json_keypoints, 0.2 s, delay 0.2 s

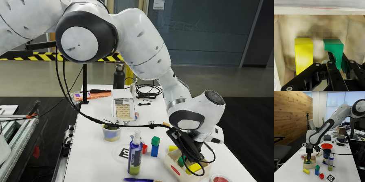R 704 62 38, 1 25 -97, -40 89 22, 17. Camera 354 -507 607, 18 90 -41, 98 -15 9
{"arm": {"points": [702.8, 32.4, 153.9, 711.8, 46.0, 33.6, 697.1, 78.5, 41.8]}}

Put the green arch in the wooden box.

{"arm": {"points": [706.1, 31.3, 147.2, 720.2, 38.9, 25.5, 698.9, 84.5, 36.8]}}
